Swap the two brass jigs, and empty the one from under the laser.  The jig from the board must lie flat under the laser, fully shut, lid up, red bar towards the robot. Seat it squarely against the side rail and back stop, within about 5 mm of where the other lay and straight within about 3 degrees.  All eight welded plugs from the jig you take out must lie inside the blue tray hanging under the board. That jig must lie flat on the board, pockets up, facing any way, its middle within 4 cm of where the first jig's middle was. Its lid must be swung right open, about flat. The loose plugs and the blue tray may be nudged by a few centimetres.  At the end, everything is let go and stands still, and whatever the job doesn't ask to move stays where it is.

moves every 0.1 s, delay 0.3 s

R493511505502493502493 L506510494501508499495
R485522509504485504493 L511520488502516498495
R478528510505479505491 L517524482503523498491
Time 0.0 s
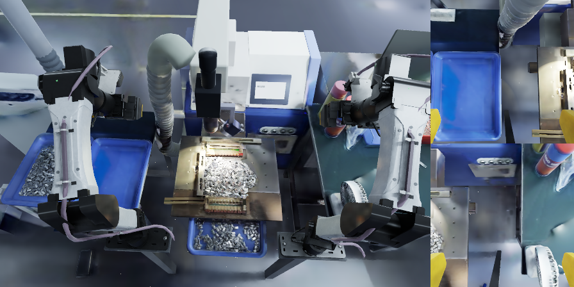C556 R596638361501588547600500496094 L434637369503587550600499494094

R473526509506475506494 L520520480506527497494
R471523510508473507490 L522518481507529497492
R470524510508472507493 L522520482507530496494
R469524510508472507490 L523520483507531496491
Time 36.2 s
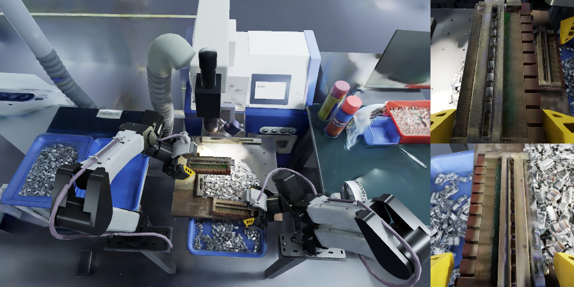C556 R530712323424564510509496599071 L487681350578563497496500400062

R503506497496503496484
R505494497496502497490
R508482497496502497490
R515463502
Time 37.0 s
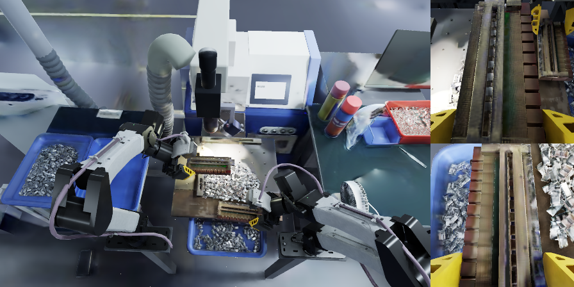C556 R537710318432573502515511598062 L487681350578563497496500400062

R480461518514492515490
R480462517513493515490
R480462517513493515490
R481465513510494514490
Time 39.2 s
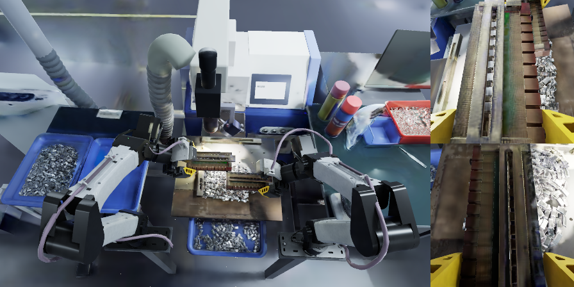C556 R544698346428569508503492600062 L488677351579559516499528404062

R520512548494499499490 L513516468516495515490
R517516542493500499490 L512517472518491517490
R509529526492501500490 L510517479520487518490
R502538513492502501490 L507516487523483518490
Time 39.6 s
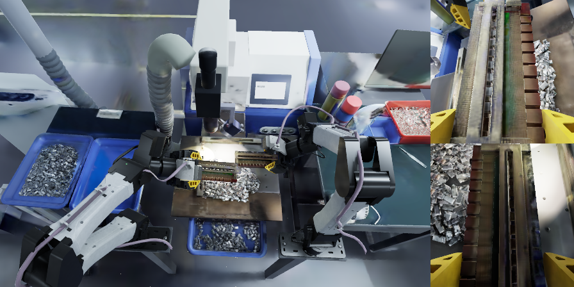C556 R552699368430571507503493600062 L493676341578557524491548413062

R499540500492501501490 L504513495526479517490
R498536494492500501490 L504509501529477516490
R498522490493500501490 L503505507532477513490
R498513488493500501490 L504494512534478509490
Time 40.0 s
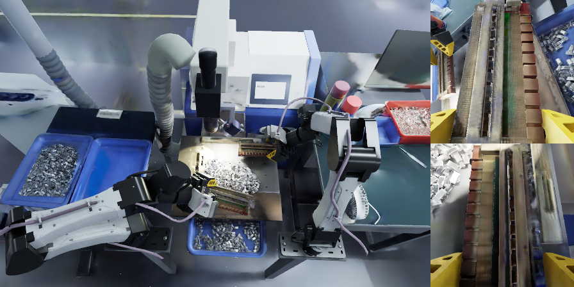C556 R555706381431572507505495600062 L503681321572565523472558424062

R498508487493500501490 L506482515536481505490
R498508487494500501490 L509477514536485502490
R498508487494500501490 L508478514535489501490
R498508487493500501490 L506481514535491502490
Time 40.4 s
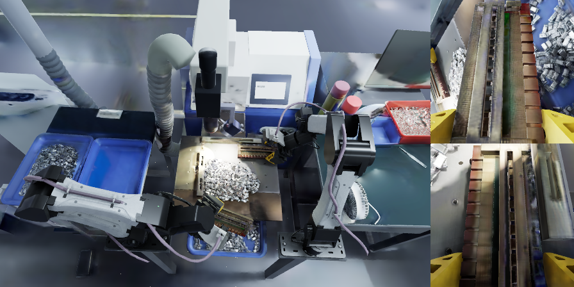C556 R556712382431572506505496600062 L506691310555575536454563437062

R498507488494500501522 L504483514536494503490
R498507489495500501522 L505483513536496503490
R500508490495500499515 L506482513536499501490
R504511490495500496500 L507480514536501500490
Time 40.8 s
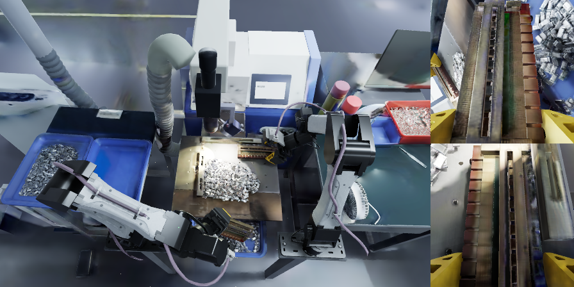C556 R555712382430571506505496600065 L508694304546575548442566452062

R505512491496500495500 L507478515537504498490
R505512493497500495500 L508477517538507498490
R523505494498505498500 L508475518539510497490
R540497496499510501500 L509474519540513496490
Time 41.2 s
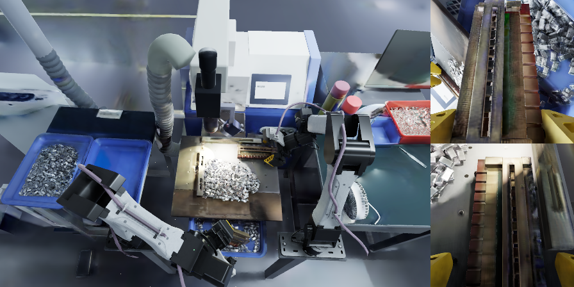C556 R554710381427568505505498600083 L508699300539573557429563468062

R545493497501515505500 L508473521540515495490
R538491498505517507500 L501475525542516496490
R520491496508517509500 L494477530545516499490
R510492496508519510500 L492476530546517499490
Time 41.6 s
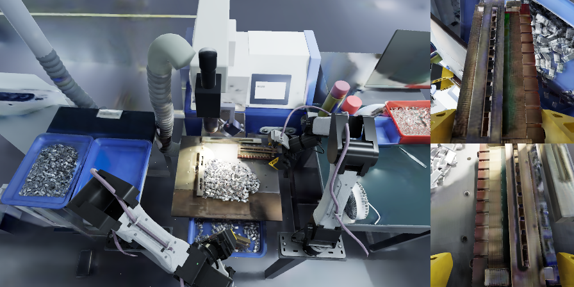C556 R561713378428569506513504599083 L511701296545566560424563487062

R505493494505521512460 L492472530546516499490
R503495491502522513460 L488471531546514500490
R501494493498516511460 L485471531541506500490
R501490497497509508460 L483472531535498499490
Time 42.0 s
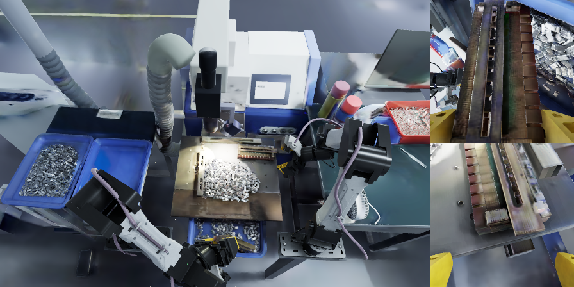C556 R569715376427563526531497595072 L514704295561556557426565515062

R502487505501505505468 L483473531528492496490
R503487506504503502490 L485473530523490493490
R503488506504502501500 L484474530521488491490
R503488506504501501500 L484474530520488491490
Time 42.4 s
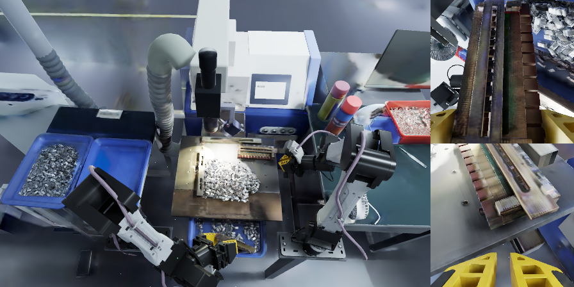C556 R569717372426558535545503589005 L514703295570548553429558541062

R503490505504501501500 L486475528519488491490
R502494504 L489476525517488491490
R501496503 L493477521515489491490
L494478518513490491490
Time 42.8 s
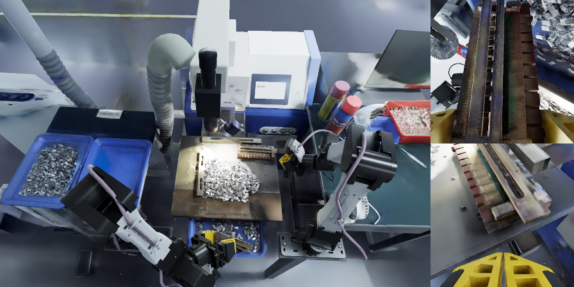C556 R569715373426556537547503588000 L513702297570545555429555545062

L495480516511491492490
L496482513510492492490
L497484511508493493490
L497487509507494494490
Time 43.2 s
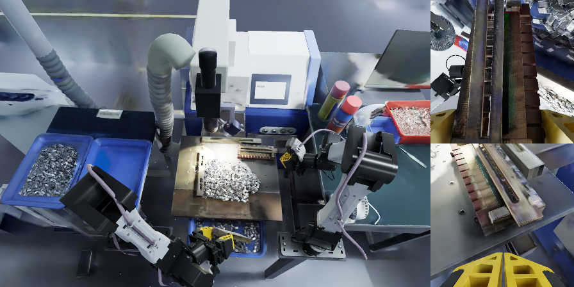C556 R570713374426555538547502588000 L512701300569541560429554546062

L498489507505495495490
L499492506504497497490
L499495504502498498490
L500497502
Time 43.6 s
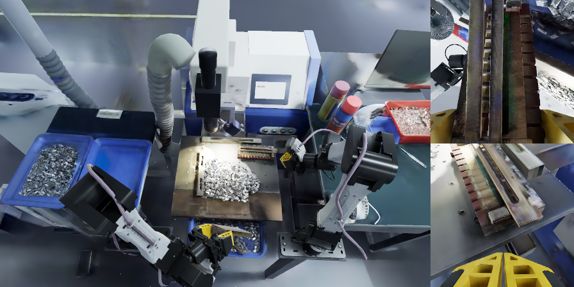C556 R570713374426555538547502588000 L511698302568535565429554546062

hold
hold
hold
hold
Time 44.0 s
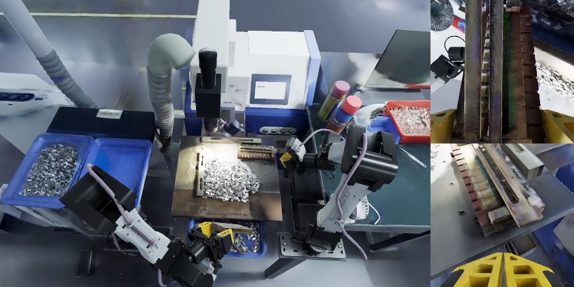C556 R570713374426555538547502588000 L511696302568531567430555545062

hold
R492501502 L500499500495495499490
R483501504 L499498500490489497490
R472502501498498500500 L504495497483484491490
R463506495494495501500 L512491492477481483490
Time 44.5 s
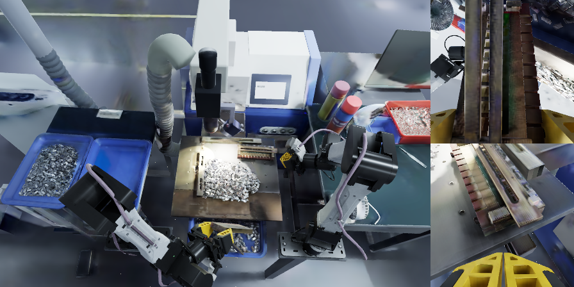C556 R570713374426555539547500588000 L510696303567532567429553545062

R462508495493494500500 L512494492475480482490
R462508496494494500500 L507498495476480484490
R460508497494493500500 L505500498477480485490
R460508498494493500500 L505500499477481485490
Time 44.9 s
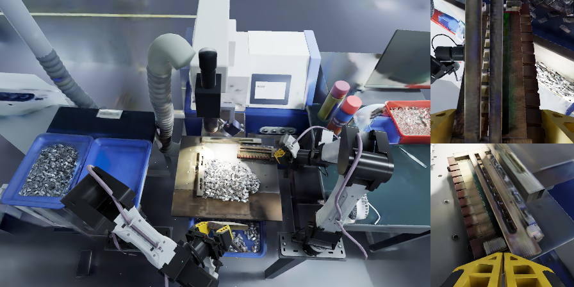C556 R563712378425553539544496590000 L509694304557538573423556531062

R461509500494493500500 L505498501478482485490
R461509504495493499500 L504496503478484485490
R464510504496493499500 L503493505479485484490
R465510504496493499500 L503489506479487483490
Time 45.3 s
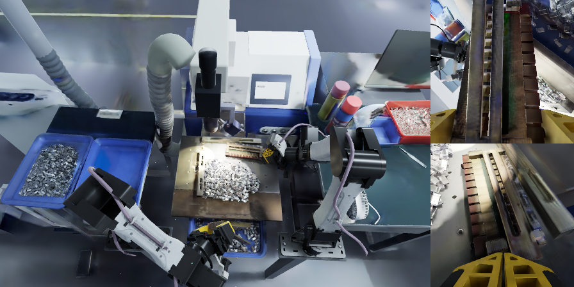C556 R551711378422554532537498593000 L509693304548547574427568504062

R471510503496495499500 L502487507480489482490
R476509502497496498500 L502487509480490482490
R479510502497497498500 L499492510480491483490
R480510502497497498500 L496498511480492487490
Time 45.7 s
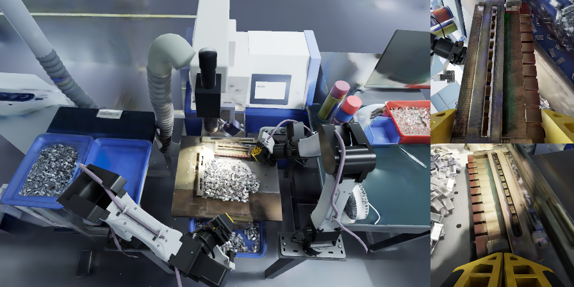C556 R540711380419554525529499596000 L509691307545554571439577481062

R485511501497497498500 L495504509479494489490
R490511499497498498500 L496507506478496488490
R493512499497499498500 L497509503476497488490
R494512498497499498500 L498511501476498490490
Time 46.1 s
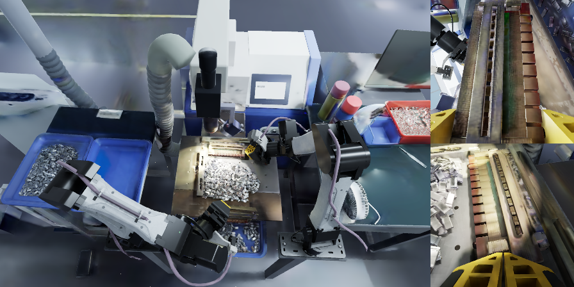C556 R535711381419554523526499597000 L508686312549557566458582460062

R494512498497499498500 L499514498474500490490
R494512498497499498500 L500515496473501490490
R495509498 L501517493471502489490
R497505499 L503517491470503489490
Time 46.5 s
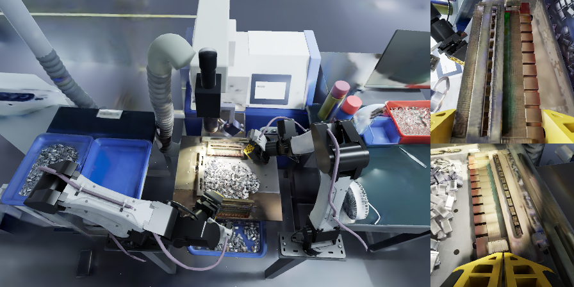C556 R534711381419554522526499597000 L506686317552562559472577443062

R506500499 L504518488469505489490
R512496498 L505518486468506488490
R520491494 L506517483468508487490
R527485491 L508516481467509486490
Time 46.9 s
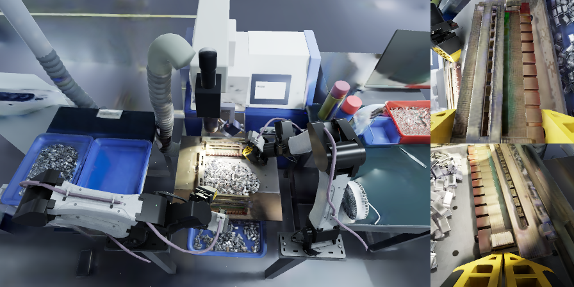C556 R533713381419555520525501597000 L503691321555568549484566426062

R534477490504500500500 L509514479467511485490
R535470489507499501500 L510512477466512484490
R523473492508498502500 L511510476467513483490
R512482495508497503500 L512508474467515482490
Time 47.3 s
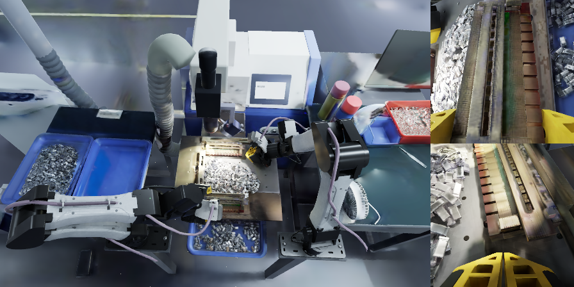C556 R537713378420558517525507596000 L499698324558572536495548413062

R505491494505498503500 L512508472466516482490
R505493494504499502500 L512508471466516481490
R505493495503499502500 L514501469473517483490
R505493495503499502500 L512497466480517487490
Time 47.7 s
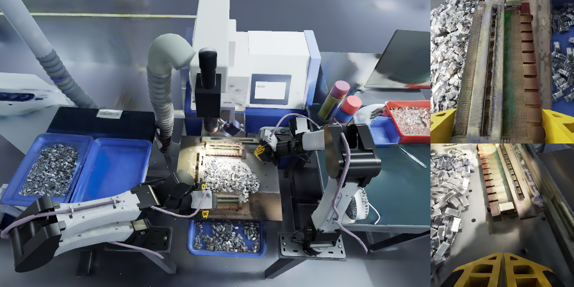C556 R543707377420557519525503597000 L497704327564573523505526404062

R504494496 L511495466484517489490
R502497496 L510495469486516490490
R501499497 L510495471487515490490
R501500498 L510494472488514491490
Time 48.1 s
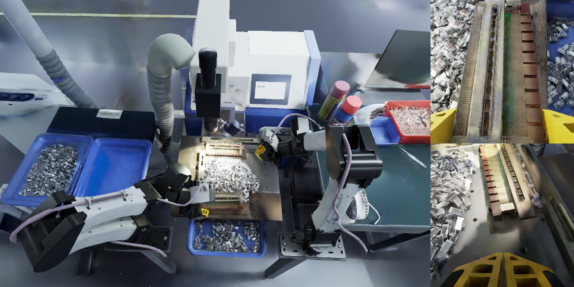C556 R544706377419556519524501597000 L498706327570570512505511401062

L510494473489513491490
L509493476490512492490
L508493478491511492490
L508492481492509492490
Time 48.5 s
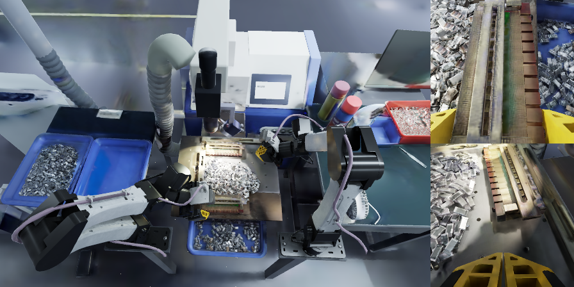C556 R545706376419555519523501597000 L498707326572569507502508400062

L509489485494508492490
L509488489495506492490
L508489492496505493490
L507490494497504495490
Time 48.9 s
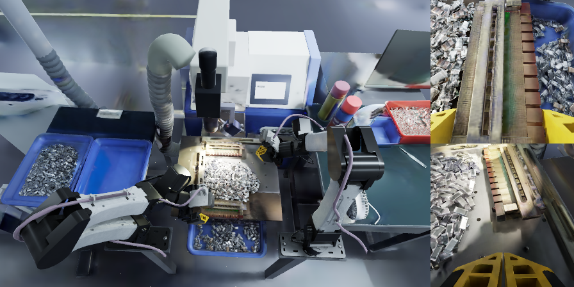C556 R545706376419555519523501597000 L498708322572569501498503400062

L505492496498503496490
L504493499500501497490
L503494501
L503495502
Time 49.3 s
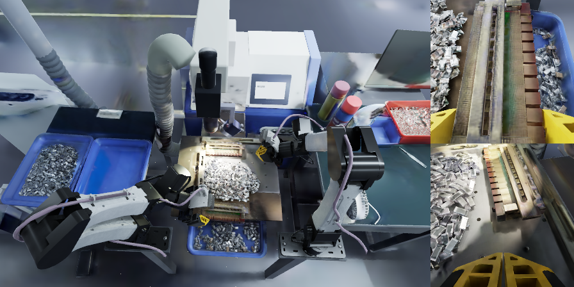C556 R545706376419555519523501597000 L499707320575566495494500400062

L502496502
L502497502
L502497502
L502498502
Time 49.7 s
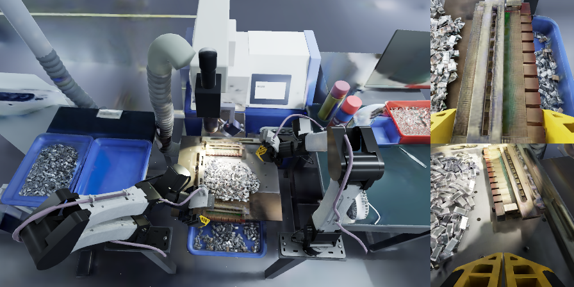C556 R545706376419555519524501597000 L499706319576565494493499400062

L501498502
L501498502
L501499502
L501499502
L501499502
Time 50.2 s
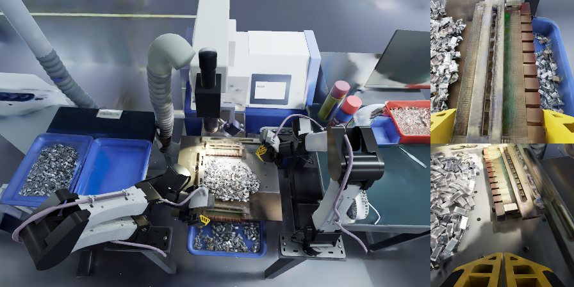C556 R545706376419555519524501597000 L500705320576564494493500400062

hold
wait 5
R503495484500499499514 L499507502
R507489468499497498511 L499512503
R509484459501495498518 L498518501
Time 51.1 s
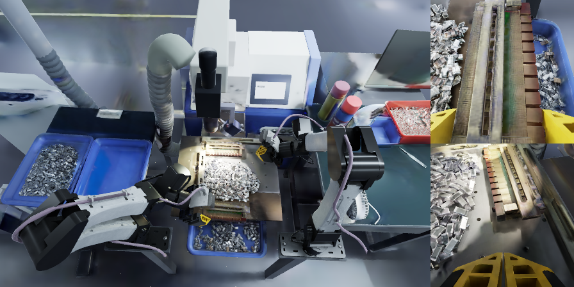C556 R545706376419555519524501597000 L500705320576564495493500400062

R509483461505493498511 L494524499498500503490
R507488461506493498514 L491525496497501503490
R504493460506492498509 L488527492496501504490
R502498460505492498507 L487527489495501504490
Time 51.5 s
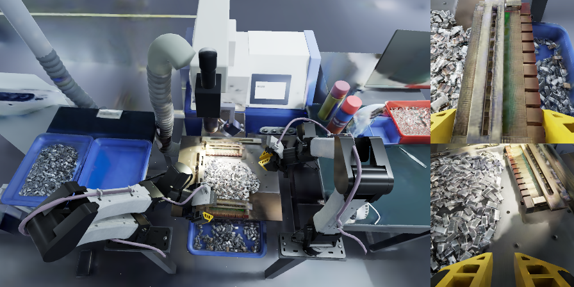C556 R547702364419557515522506597019 L503706323578562497494503400062

R500501460504492498500 L488525487495502504490
R499504460504493497500 L488521487495502503490
R498507460503493497500 L488517486496502503490
R497509460502493497506 L488514485496502503490
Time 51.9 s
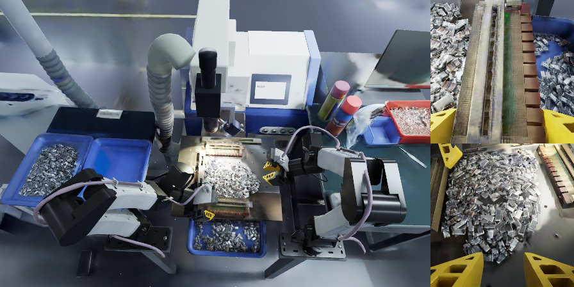C556 R548699349420558511516504599032 L503709325578562499495504400062

R496510459502493497506 L488513485496502503490
R495510458502492497505 L488513485496502503517
R495509457501492497500 L488513485496502502517
R496507472500494498500 L488514487496501504513
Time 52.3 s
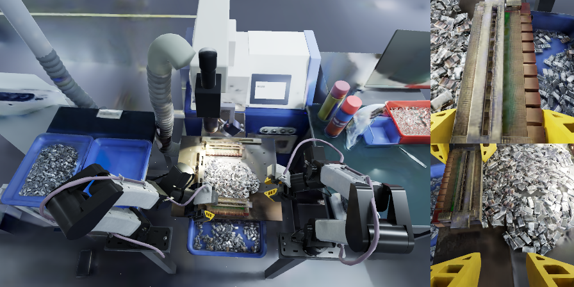C556 R548700336421560508512502599037 L503711326578563499495504400062

R498505487500496499500 L487516491496499506500
R499503496499497499500 L480502496498498505500
R499503497499497499500 L471491497498498505500
R499503497 L469479501500498503500
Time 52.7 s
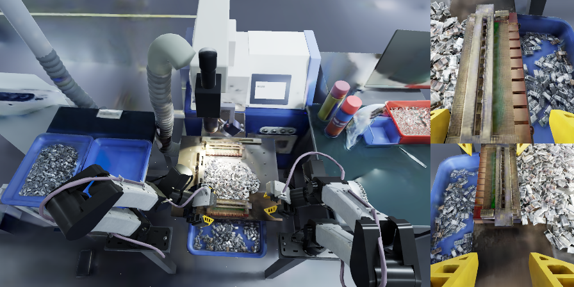C556 R547702324421562505507500600040 L503711323579561495491503400078

R498502497 L473472505503500500500
R499501498 L487475509507501498500
L501478513511504495500
L505486510508503497500
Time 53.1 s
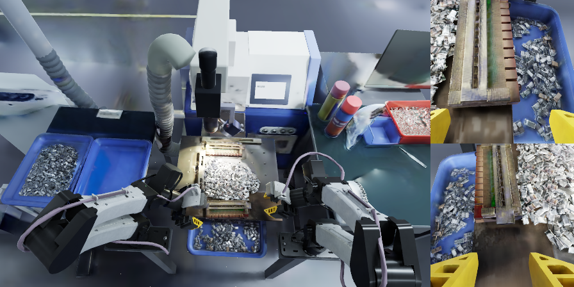C556 R546703324422562505506499600040 L492709320575566492495493400078

L503492507504502499500
L503492508503500499500
L503492508
L502494506
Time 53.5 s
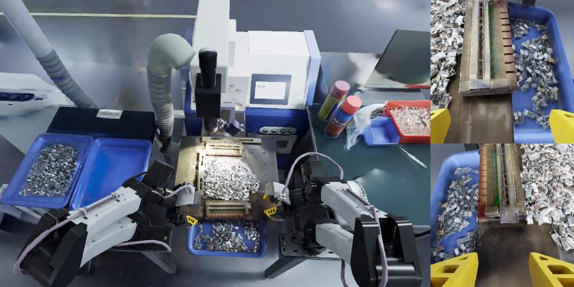C556 R546703323422562503504500600040 L489705321576564494493498400078

L501497504
R499499502 L500499502
hold
R500499502
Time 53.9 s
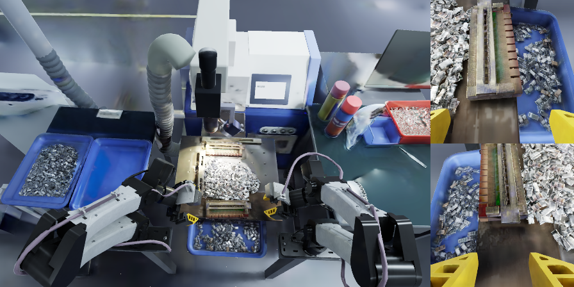C556 R546703323422562502504501600040 L490703322577563495493500400078

hold
R500499502
R499500504501499500500 L487491517500495502500
R498500506500498500500 L474482533499489503500
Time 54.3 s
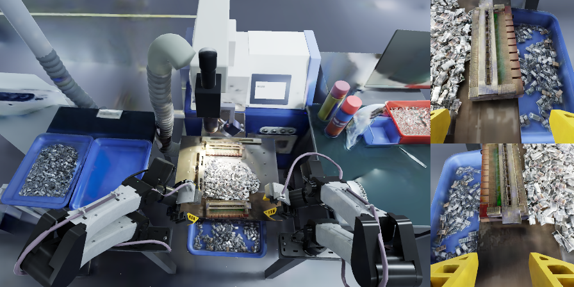C556 R546703323422562502503501600040 L490703322577563495493501400078

R496501508501497500500 L468472546503488501500
R496501508502496501500 L467470548506490500500
R489507506502497501500 L467471547507492500500
R482512505502497501500 L467472546507492501500
R478517498 L466472546506491502500
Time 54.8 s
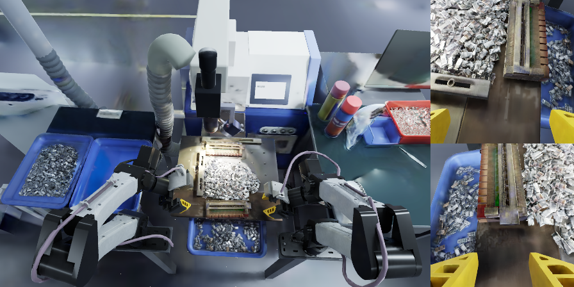C556 R546704324422563500502503600040 L481697334574567504511494401078

R479524487490502499500 L465472546504490502500
R485523485488504498500 L464474545503489502500
R490520486488505497500 L464475545502488503500
R497515489490505497500 L463476544500487504500
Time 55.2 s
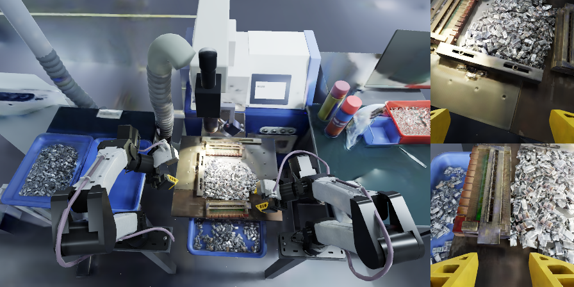C556 R539706329420561501494490599040 L468687351571568517526497404078

R502511490491505497500 L462477544499486504500
R504509491493504497500 L474488528498490503500
R503508492495502498500 L488498512497494502500
R503507492496501499500 L497504500496498501500
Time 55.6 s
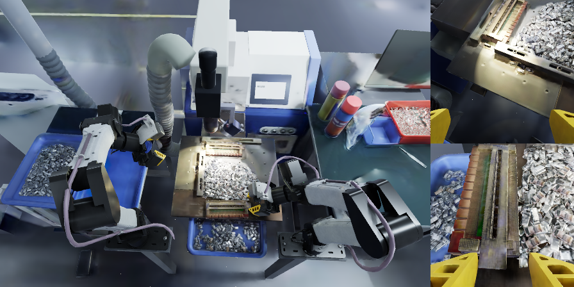C556 R534710328421561499496496600040 L456677368566569530540502408078

R503507492497501499500 L499505499496498501500
R503505494498501499489 L499504500497499501500
R501502497499501499489 L499504500
R500500499500500500494 L499503500
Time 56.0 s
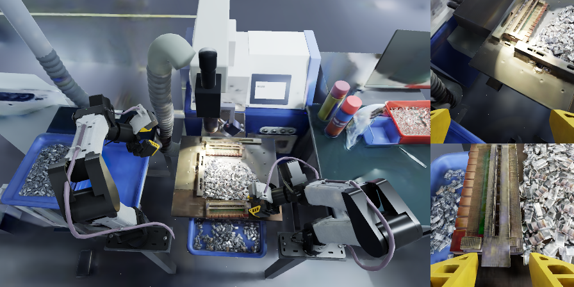C556 R534711327421562499498499600040 L452674372563570533545501411078

L500502500
hold
hold
R500499501501500500486
